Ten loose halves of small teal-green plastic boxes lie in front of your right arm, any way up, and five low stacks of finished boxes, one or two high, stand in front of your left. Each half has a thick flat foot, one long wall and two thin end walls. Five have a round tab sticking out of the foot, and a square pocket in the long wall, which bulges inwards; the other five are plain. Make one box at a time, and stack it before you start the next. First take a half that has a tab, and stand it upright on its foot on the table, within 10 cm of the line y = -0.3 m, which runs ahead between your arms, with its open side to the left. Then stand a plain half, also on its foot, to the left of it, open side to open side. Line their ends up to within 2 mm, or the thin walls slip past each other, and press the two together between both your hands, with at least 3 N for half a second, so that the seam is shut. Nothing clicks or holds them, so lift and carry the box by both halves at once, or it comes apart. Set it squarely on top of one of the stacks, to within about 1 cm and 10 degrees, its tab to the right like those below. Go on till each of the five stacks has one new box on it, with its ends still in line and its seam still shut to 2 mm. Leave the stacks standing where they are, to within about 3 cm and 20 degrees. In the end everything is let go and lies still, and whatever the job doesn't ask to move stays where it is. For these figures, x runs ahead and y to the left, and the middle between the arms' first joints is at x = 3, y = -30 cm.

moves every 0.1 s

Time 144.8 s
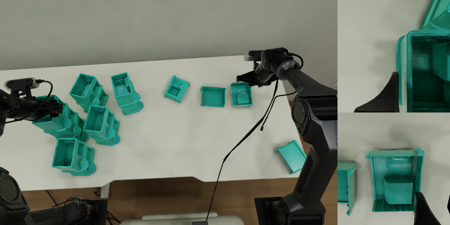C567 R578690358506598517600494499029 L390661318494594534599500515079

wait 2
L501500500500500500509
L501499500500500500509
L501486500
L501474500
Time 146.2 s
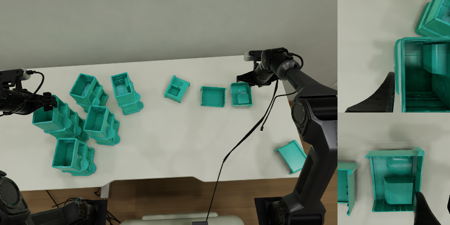C567 R578690358506598517600494499029 L391651319496594534599499515087

L499494499
L499496500
hold
hold
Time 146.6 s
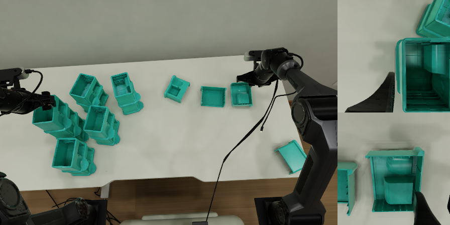C567 R578690358506598517600494499029 L390649319495594534599500515087

hold
hold
R500507502
R501515505502500499500
R502527509503500499500
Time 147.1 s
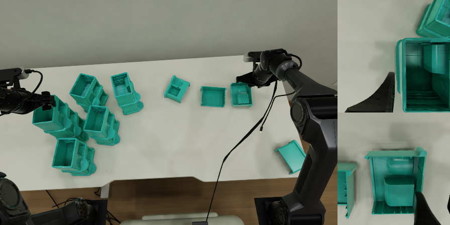C567 R578693359506598517600494499029 L390649319495594534599500515087

R502535512505500499500
R503536510504500499500
R504533508
R503523505
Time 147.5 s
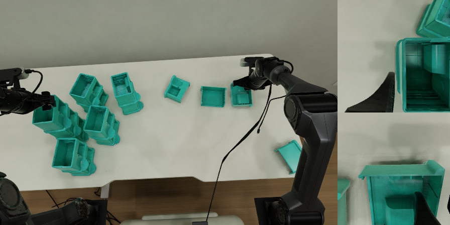C567 R578704361506598519600494499029 L390649319495594534599500515087

R503515504
R503507504501500499492
R503503505502500499492
R503500504502500499474
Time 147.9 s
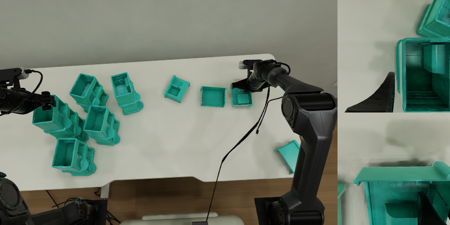C567 R578707361506598519600494499016 L390649319495594534599500515087

R503499504502500499477
R503499504502500499492
R503499504502500499493
R502499503502500500493
